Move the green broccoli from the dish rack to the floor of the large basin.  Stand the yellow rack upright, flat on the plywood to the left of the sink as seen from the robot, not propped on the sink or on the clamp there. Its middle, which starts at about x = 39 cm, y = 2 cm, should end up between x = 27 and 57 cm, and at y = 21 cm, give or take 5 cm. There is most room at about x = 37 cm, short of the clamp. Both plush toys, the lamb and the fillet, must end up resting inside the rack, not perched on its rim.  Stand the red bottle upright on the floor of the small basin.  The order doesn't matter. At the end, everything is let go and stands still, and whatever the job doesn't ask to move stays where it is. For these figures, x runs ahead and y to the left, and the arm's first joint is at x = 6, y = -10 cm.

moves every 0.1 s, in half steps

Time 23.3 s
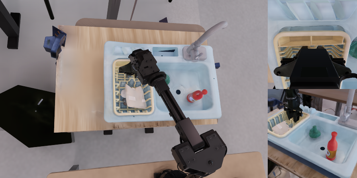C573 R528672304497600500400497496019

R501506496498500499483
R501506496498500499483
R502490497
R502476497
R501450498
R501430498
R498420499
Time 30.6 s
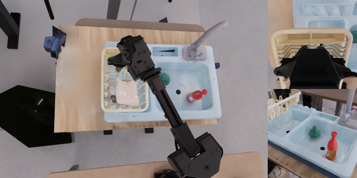C573 R517650301497600500400497497021

R426502487
R428506489
R426514490501496498490
R428524491
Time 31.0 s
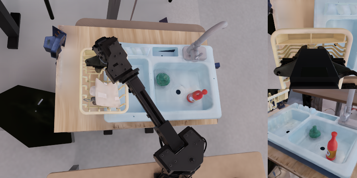C573 R501650299496600502400496495021

R429532490502498497490
R434544490
R436552490
R447562492
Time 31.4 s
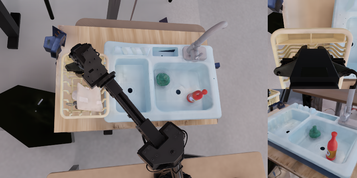C573 R491656297498600502400498495021

R455570495
R466576496
R478576497
R490554498
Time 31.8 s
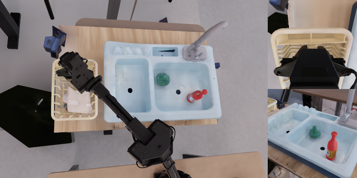C573 R484668297497600502400497495021

R498550496
R500550500
R500546500
R503532499
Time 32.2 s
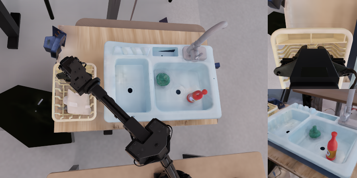C573 R483676297498600502400498495021

R503528499
R503530499
R502528501
R503528499
